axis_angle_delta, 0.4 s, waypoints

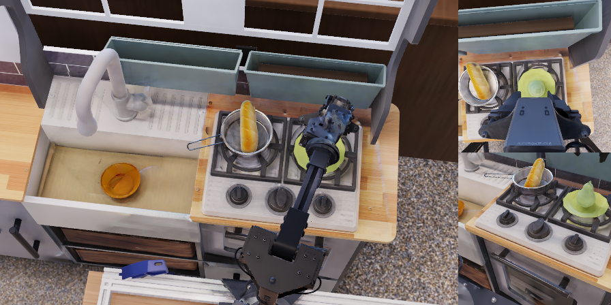R 337 -69 152, 35 0 -94, -6 -100 -2, 40. Camera -210 29 1257, 40 5 -92, 13 -99 0

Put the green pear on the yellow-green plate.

done
